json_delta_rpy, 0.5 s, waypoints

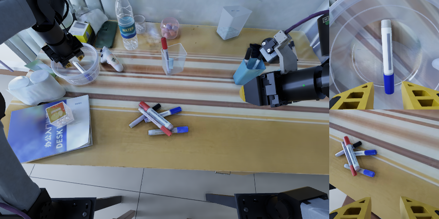R 259 -197 211, 36 46 -81, 32 -88 -36, 26. L 477 320 85, 23 11 -97, 66 -75 7, 25. Camera 56 10 545, 43 -2 -90, -2 -100 1

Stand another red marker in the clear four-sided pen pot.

{"right": {"position": {"x": 42.3, "y": 168.2, "z": -79.1}, "rotation": {"roll": -12.5, "pitch": 8.6, "yaw": 24.3}}, "left": {"position": {"x": -166.6, "y": -27.6, "z": 114.2}, "rotation": {"roll": -21.4, "pitch": -22.6, "yaw": -21.1}, "grip": 0.26}}
